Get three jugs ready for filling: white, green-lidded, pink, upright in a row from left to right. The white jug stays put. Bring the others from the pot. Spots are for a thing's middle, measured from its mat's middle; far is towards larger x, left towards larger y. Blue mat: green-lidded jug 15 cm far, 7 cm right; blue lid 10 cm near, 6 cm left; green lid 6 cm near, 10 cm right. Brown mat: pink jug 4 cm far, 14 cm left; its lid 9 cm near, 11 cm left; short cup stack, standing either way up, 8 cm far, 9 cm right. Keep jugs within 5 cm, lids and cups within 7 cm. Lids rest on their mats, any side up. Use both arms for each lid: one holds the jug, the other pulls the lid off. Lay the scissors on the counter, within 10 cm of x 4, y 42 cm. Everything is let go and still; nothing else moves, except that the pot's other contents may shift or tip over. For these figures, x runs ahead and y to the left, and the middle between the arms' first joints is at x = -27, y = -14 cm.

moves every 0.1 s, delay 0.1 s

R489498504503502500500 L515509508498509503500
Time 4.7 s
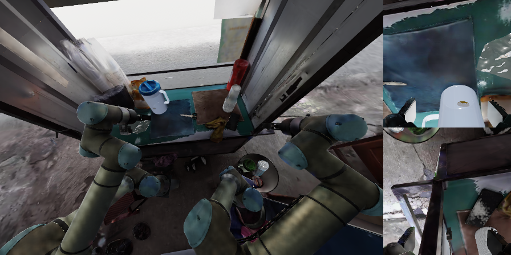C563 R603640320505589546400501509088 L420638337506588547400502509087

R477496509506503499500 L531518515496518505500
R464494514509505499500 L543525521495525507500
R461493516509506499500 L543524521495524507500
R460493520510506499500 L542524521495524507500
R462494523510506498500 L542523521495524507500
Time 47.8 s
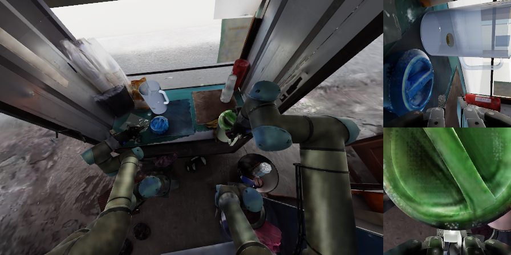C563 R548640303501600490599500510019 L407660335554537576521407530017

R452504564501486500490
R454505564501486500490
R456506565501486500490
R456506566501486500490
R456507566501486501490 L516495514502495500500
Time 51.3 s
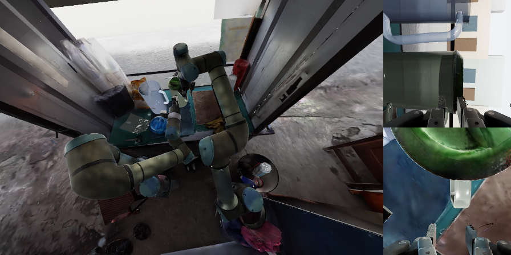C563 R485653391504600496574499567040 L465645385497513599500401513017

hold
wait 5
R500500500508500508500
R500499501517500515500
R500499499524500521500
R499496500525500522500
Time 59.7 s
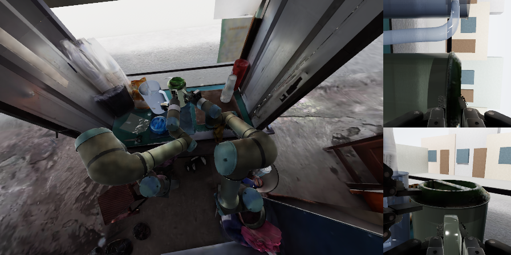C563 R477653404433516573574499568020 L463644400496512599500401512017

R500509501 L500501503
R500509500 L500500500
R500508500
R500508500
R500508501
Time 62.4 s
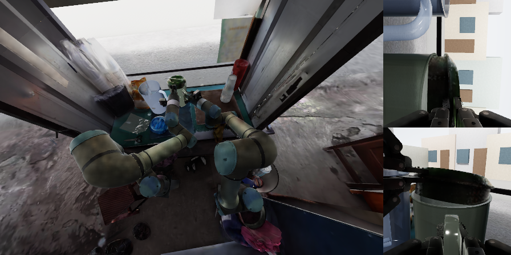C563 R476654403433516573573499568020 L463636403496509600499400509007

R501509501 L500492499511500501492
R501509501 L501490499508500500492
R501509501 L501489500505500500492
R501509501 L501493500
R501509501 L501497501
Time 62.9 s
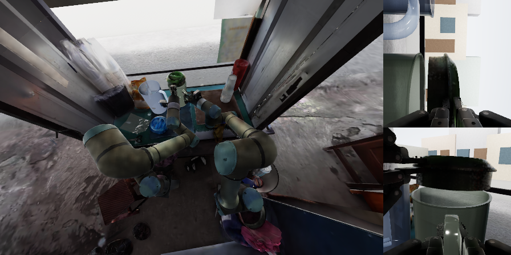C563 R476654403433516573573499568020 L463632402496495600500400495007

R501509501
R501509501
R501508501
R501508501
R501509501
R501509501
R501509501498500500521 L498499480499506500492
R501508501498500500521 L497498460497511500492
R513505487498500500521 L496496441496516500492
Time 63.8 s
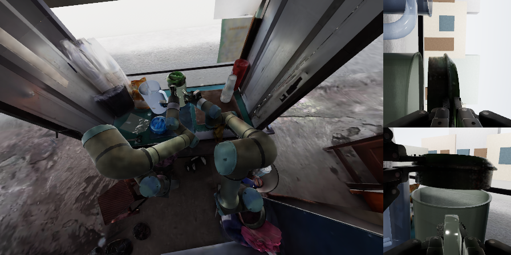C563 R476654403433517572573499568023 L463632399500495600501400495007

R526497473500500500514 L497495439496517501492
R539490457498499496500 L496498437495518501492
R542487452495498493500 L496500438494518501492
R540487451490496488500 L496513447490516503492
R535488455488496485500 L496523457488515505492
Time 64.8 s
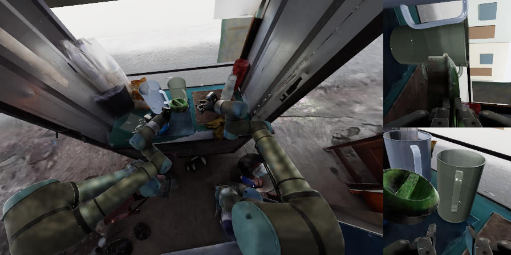C563 R504648370439556557565495575040 L460647359544530585516405525007

R531489461488496483500 L496541482484511509492
R531489461488495483500 L496541484485510508492
R531489461487495482500 L497541485487509508492
R532489461487495482500 L497535491491506505492
R532489461487496483500 L498529494495504503492
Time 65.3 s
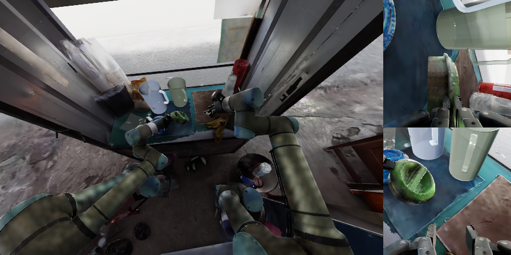C563 R519643352455581538558493581040 L459666352550554568533416542007

R535490459487495483500 L499524497497501501492
R538491458487495483500 L500524498
R544492456487494482500 L500524499
R547493455488494483500 L500524500
R555496453489493484500 L500524499
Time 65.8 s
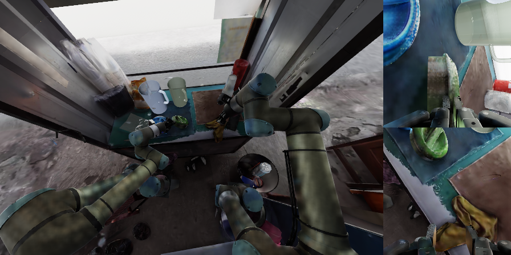C563 R536639332478596517549496587040 L458676351551557565535418545007

R560498452489493485500 L499526499
R565502455491492487500 L499527499
R566504458493492490500 L499526499
R568509462496492494500 L500526499
R569511464497493496500 L500525499
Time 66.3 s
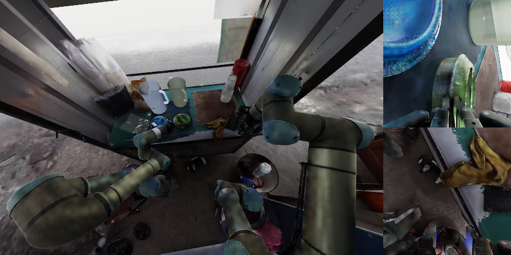C563 R568640310498600501536499593040 L458688351551557565535418545007

R570514468499493498500 L500516500
R570516470499493499500 L499507499
R570520471500493500500 L500500499500500500518
R569523471500493500500 L500500499500500500518
R566531472500493500500 L494493493500500500517
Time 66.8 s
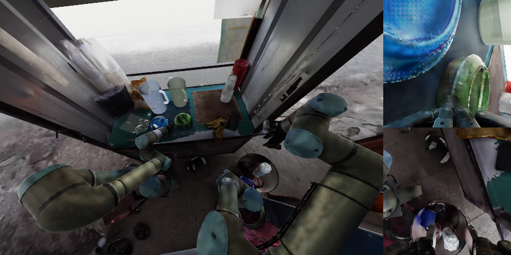C563 R597646298500600500526500597040 L458692351551557564535418545006

R563536474500493500500 L488486485500500500505
R558546477500493500500 L488471485
R554551479500493500500 L492463490
R545561484500494500500 L497452498
R539566486500495500500 L500448500
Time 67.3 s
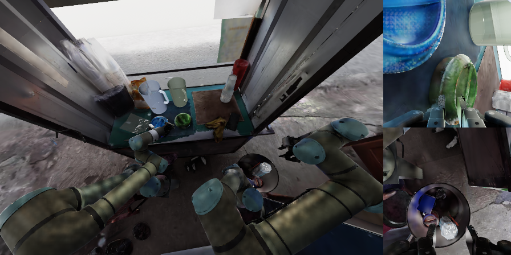C563 R624666288500600500515500599040 L455681346551557564535418545017

R531571489500496500500 L502448502
R528573491500496500500 L501452501
R526573492500496500500 L500472500
R526573492500496500500 L500488500
R528573492500496500500
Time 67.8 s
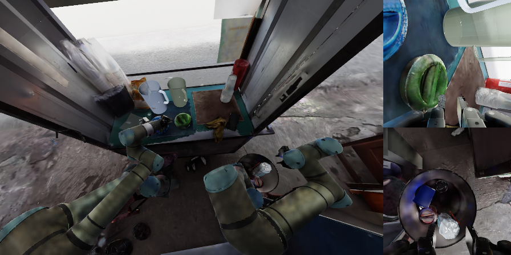C563 R638698284500600500508500600040 L455662347551557564535418545017

R530572492500497500500
R533571492
R534570491500498501500
R536570492
R537569491500498500500
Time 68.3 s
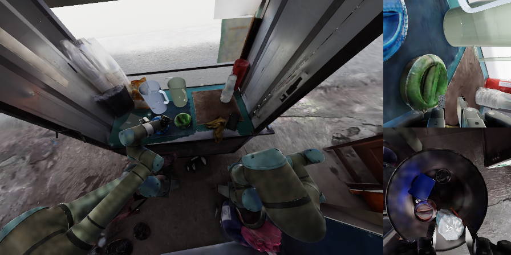C563 R652730280500600500503500600040 L455662347551557564535418545017

R534563493
R530557493500498500500
R518534496
R507515497
hold
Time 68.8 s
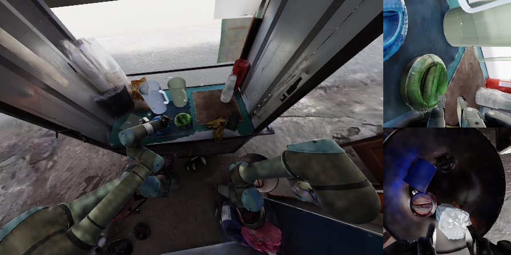C563 R665754278500600500500500600040 L455662347551557564535418545017

hold
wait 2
R511518494500498500460
R521536488500496500460
R529552482500494501460
R530554481500494500475
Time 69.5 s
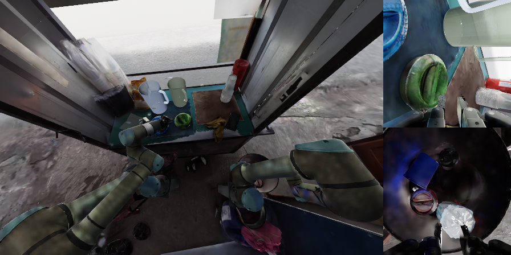C563 R670762275500600500497500600018 L455662347551557564535418545017

R531556481500493500490
R530556482500493500500
R529556482500493501500
R527555483500494501500
R518550489500496500500
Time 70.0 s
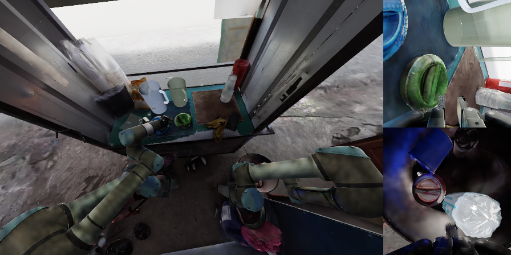C563 R684787267500600500487500599000 L455662347551557564535418545017

R510545495
R502542500
R501542501
R497539504
R495535507
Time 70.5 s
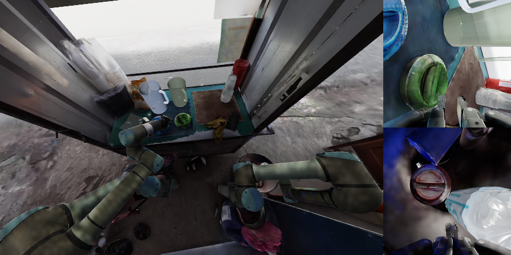C563 R688807265500600500484500599000 L455662347551557564535418545017

R490522512
R487511516
R484502518
R482502518
R483501518
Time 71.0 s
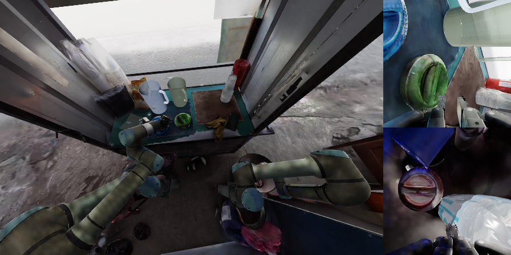C563 R683814271500600500484500599000 L455662347551557564535418545017

R483501519
R483500518
R482500518
R482489514
R483479511
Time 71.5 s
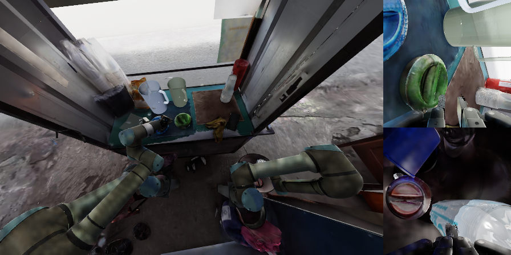C563 R675813279500600500484500599000 L455662347551557564535418545017

R485463504
R487456501
R484456498500504503540
R481463497500509505540
R476467497500513507540
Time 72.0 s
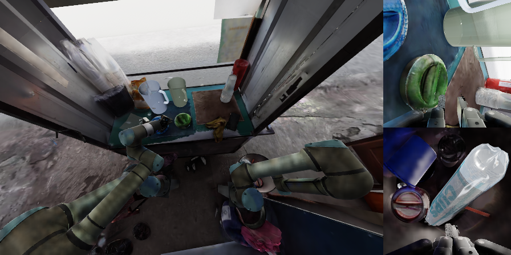C563 R668797280498600500487500599006 L455662347551557564535418545017

R474465497500515506540
R474465497500515506540
R476467497500514506540
R486480498500508504540
R494491500500503502528
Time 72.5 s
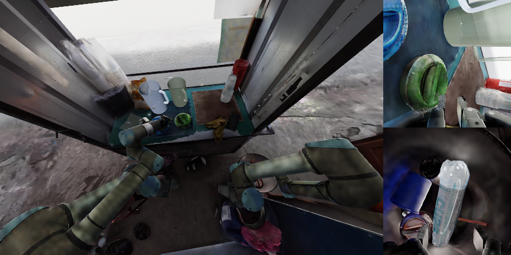C563 R657782279488599501508500600065 L455662347551557564535418545017

R500500500500500500517
R500500500500500500505
hold
hold
hold
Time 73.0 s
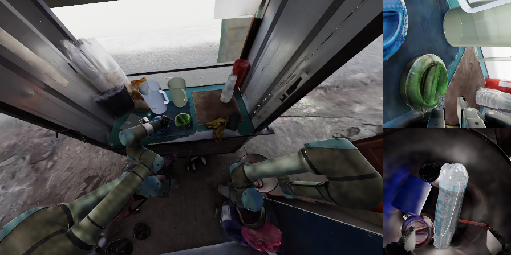C563 R656781279488599501510500600087 L455662347551557564535418545017

R494514503501503507500
R489528505502505513500
R485539507504508518500
R483540507504508519500
R481545508504508518500
R479551508503507518500
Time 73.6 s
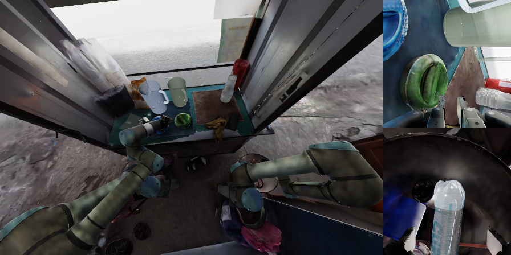C563 R651794281467594507519499598087 L455662347551557564535418545017

R477555508503506514500
R477556508502504511500
R476556508501502505500
R477556507
R478553506
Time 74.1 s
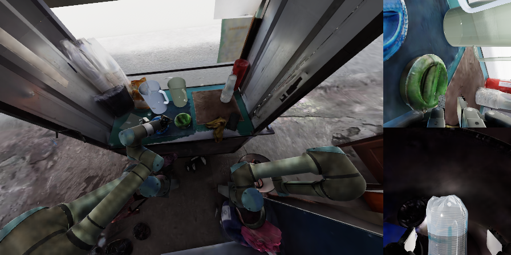C563 R641819284452587513526500597087 L455662347551557564535418545017

R479549506
R487530504
R493513502
hold
hold
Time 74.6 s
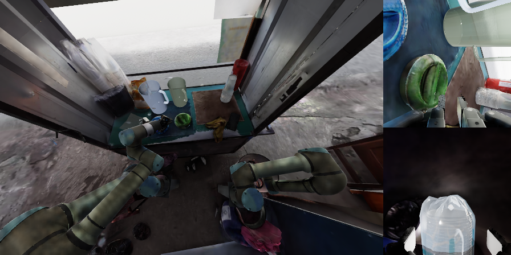C563 R635834286452587513526500597087 L455662347551557564535418545017

R495508501
R491516502
R488523503
R488523503500499500500
R487523503
R487523503
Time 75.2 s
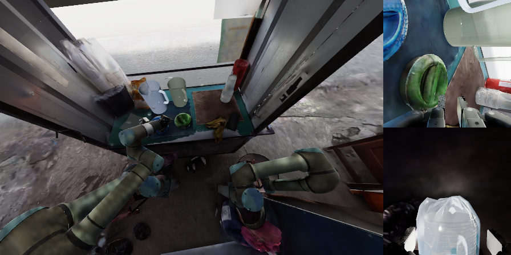C563 R631841287452587512525500597087 L455662347551557564535418545017

R492515502
R496506501
hold
hold
hold
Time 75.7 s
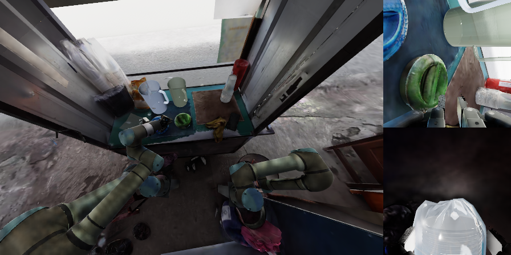C563 R628846287452587512525500597087 L455662347551557564535418545017

hold
R500501501
R500502501
R499503501
R498503500
R497503500
R498503500
R498503500
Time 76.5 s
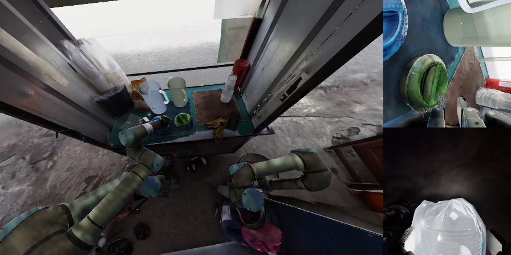C563 R627847287452587512525500597087 L455662347551557564535418545017

R498503500
R498504500
R498504501
R498503501
R497503501
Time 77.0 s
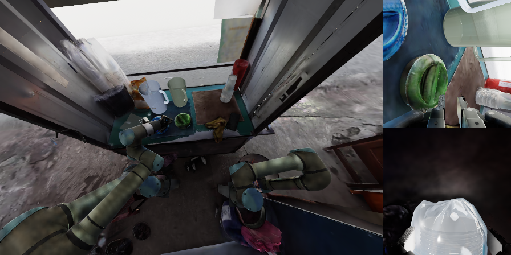C563 R627848288452587512525500597087 L455662347551557564535418545017

R497503500
R498504500
R498503500
R498503500
R497503500
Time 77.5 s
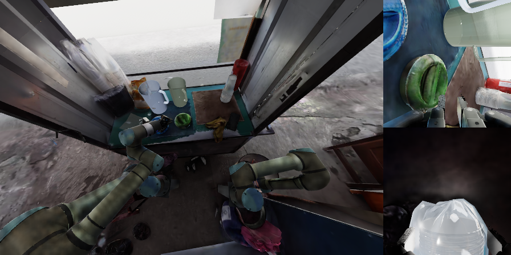C563 R626849288452587512525500597087 L455662347551557564535418545017

R497503500
R497504500
R498503500
R498503500
R498503500
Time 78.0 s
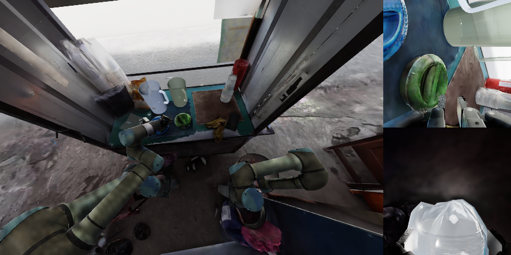C563 R626850288452587512525500597087 L455662347551557564535418545017

R497504500
R497504500
R500500500
R500500500
hold
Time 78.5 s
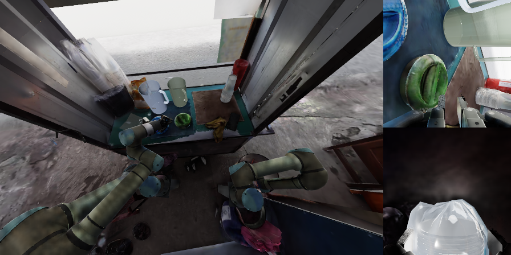C563 R626851288452587512525500597088 L455662347551557564535418545017

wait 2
R499502500
R498503500
R498503500
R499502500
hold
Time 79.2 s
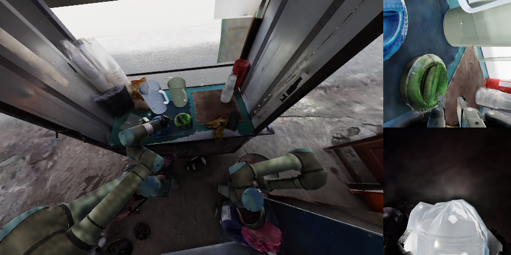C563 R625851288452587512525500597088 L455662347551557564535418545017

hold
hold
R498501499
R498501498
R498501499
R498501499
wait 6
R498501499
R498502499
R498502499
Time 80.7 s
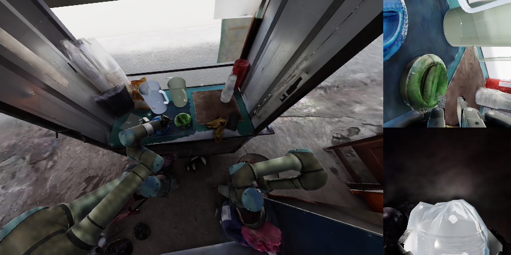C563 R625851288452587512525500597088 L455662347551557564535418545017

R498501499
R498501499
R498501499
R498501499
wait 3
R498501499
R498501499
R498501499
R498501499
R498501499
R498501499
R498501499
R498501499
R498501499
R498501499
R498501499500500500460
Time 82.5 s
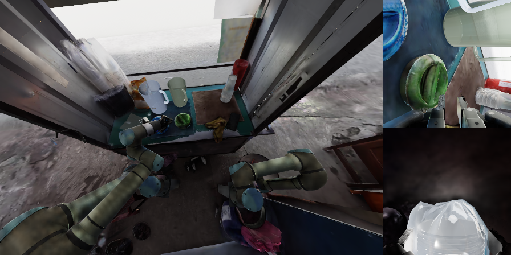C563 R625852287452587512525500597088 L455662347551557564535418545017

R498500499500500500460
R498500499500500500460
R498500499
R501495499
R504490498
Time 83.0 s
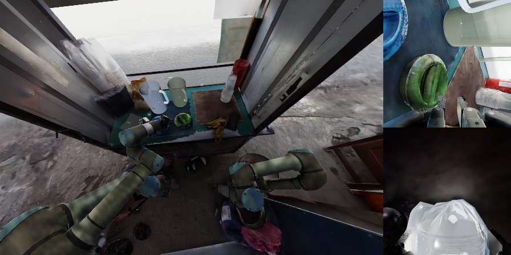C563 R625852287452587513525500597088 L455662347551557564535418545017

R506483498500501502490
R507482498501501504490
R507475499502502508490
R507471500504503512490
R508467500505504514490
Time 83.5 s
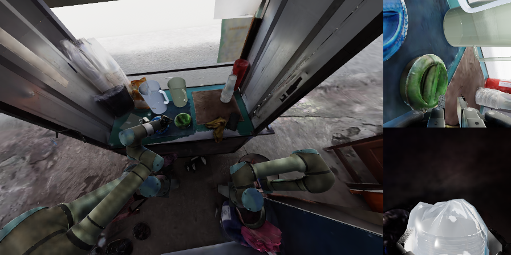C563 R627844287446583515526500596087 L455662347551557564535418545017

R507468501505504514490
R506468501505504514490
R506468502505505514490
R505467502506506515490
R504467503506506514490
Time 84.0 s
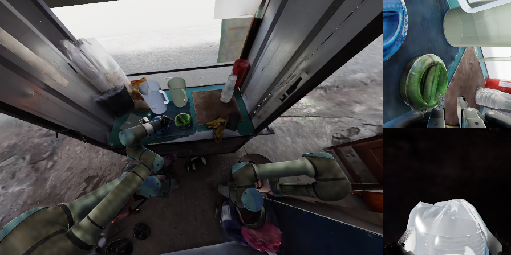C563 R629829288430567525533499594087 L455662347551557564535418545017

R503467504507507515490
R502467505507507514490
R501467506507509515490
R501467506507509514490
R501468506507509515490
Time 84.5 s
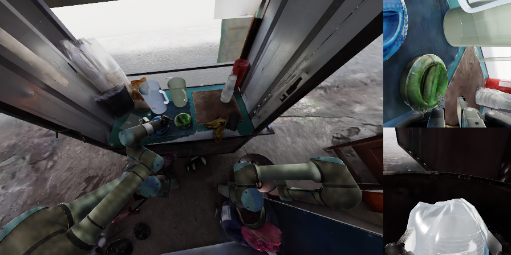C563 R630813290420543542546499589087 L455662347551557564535418545017

R501468505508508514490
R501480503505505509490
R501491501502502503490
hold
hold
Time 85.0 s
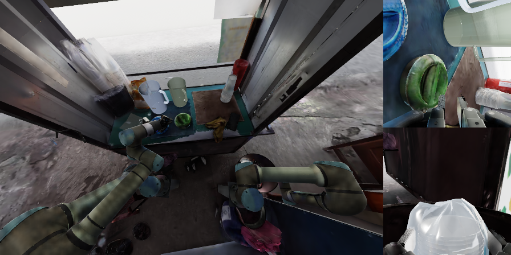C563 R630805291419530550552499585087 L455662347551557564535418545017

hold
hold
R499499500500500500514
hold
hold
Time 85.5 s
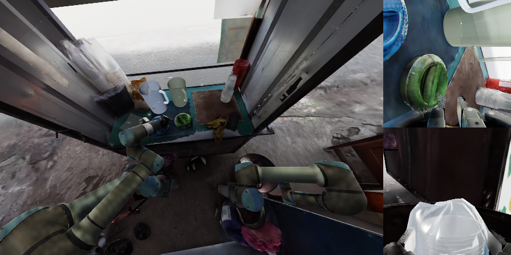C563 R630805292419530550552500585087 L455662347551557564535418545017

R501500500
R508494495499500499500
R516488490498500498500
R521482486497499495500
R520481486497498494500
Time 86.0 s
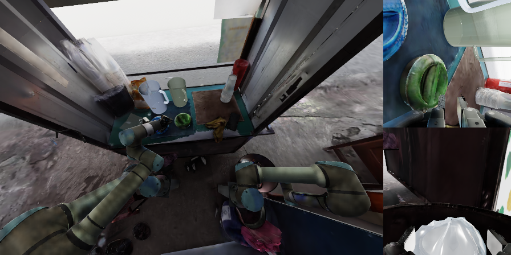C563 R633802290419533549552500586088 L455662347551557564535418545017

R517478486494496489500
R516476485492494486500
R514474486491492483500
R514475486491492483500
R514474488491492483500
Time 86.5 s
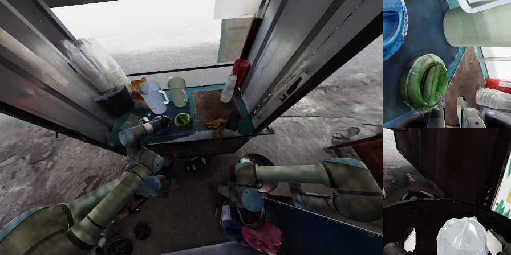C563 R641792283424553538544499590088 L455662347551557564535418545017

R514474488490492483500
R516473489490492483460
R516472488490492483460
R518471489490493484460
R518471489489493484460
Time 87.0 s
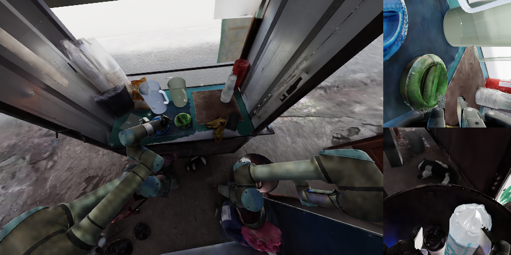C563 R648779278438576520533502594065 L455662347551557564535418545017

R519471490489493484460
R519470490488492484460
R519470490489493484466
R519470490488493484481
R519470490489493484493
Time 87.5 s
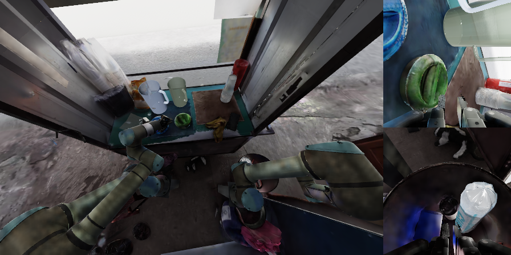C563 R657766273459591499524512596004 L455662347551557564535418545017

R520469490488493484500
R520470490489494484500
R520470490489494484500
R512482494493496490500
R505492498497498496500
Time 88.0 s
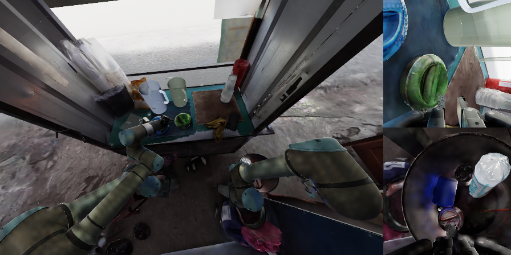C563 R666752269484597480518523596000 L455662347551557564535418545017

hold
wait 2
R500522496498501500500
R500542491496501500500
R499560487494502499500
R499561487494502499500
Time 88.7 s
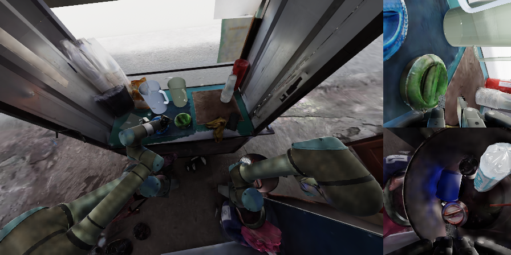C563 R667760267486596476519527594000 L455662347551557564535418545017

R498564487494502499500
R499564486494502499500
R499563486494502499500
R500563485493502499500
R499562484492502499500
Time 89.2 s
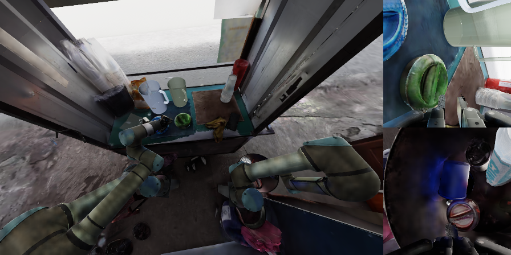C563 R666789261487593467522535591000 L455662347551557564535418545017

R499561482491503499500
R498556482491503499500
R499552481491503499500
R498549480490503499500
R498548479490503499500
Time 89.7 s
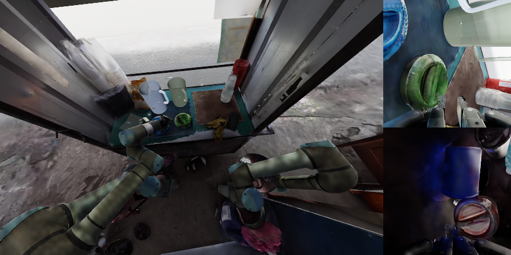C563 R666815253487588455527547584000 L455662347551557564535418545017

R498548478489503499500
R498547477489503499500
R498541479490502500500
R497534482491501500500
R498528485492500501500
